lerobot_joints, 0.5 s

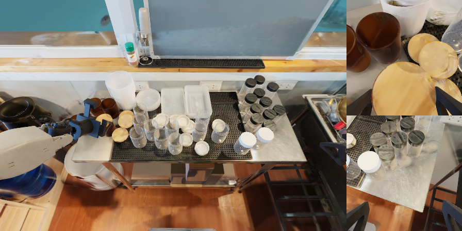R joints 49 -50 -40 126 -48 -44 17, 406 -458 219, 69 24 -69, 33 -94 0, 89. L joints 50 80 -84 -108 80 14 -12, 549 370 100, 67 -24 -70, -34 -94 0, 72. Torso joints -117. Base. Head 0 55. Camera 158 60 721, 57 1 -82, 1 -100 0
{"right_j1.pos": 49.3, "right_j2.pos": -50.2, "right_j3.pos": -39.6, "right_j4.pos": 126.0, "right_j5.pos": -48.5, "right_j6.pos": -43.8, "right_j7.pos": 17.0, "right_grip.pos": 99, "left_j1.pos": 49.9, "left_j2.pos": 79.6, "left_j3.pos": -84.5, "left_j4.pos": -107.9, "left_j5.pos": 80.3, "left_j6.pos": 13.9, "left_j7.pos": -11.9, "left_grip.pos": 80, "t1.pos": -117.2, "forward.pos": 0.0, "left.pos": 0.0, "turn_left.pos": 0.0, "pan.pos": 0.0, "tilt.pos": 55.4}

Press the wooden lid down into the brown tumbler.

{"right_j1.pos": 49.3, "right_j2.pos": -50.2, "right_j3.pos": -39.6, "right_j4.pos": 126.0, "right_j5.pos": -48.5, "right_j6.pos": -43.8, "right_j7.pos": 17.0, "right_grip.pos": 99, "left_j1.pos": 49.8, "left_j2.pos": 79.5, "left_j3.pos": -84.5, "left_j4.pos": -107.7, "left_j5.pos": 80.3, "left_j6.pos": 13.6, "left_j7.pos": -11.7, "left_grip.pos": 94, "t1.pos": -117.2, "forward.pos": -0.2, "left.pos": 0.1, "turn_left.pos": 0.0, "pan.pos": 0.0, "tilt.pos": 55.4}
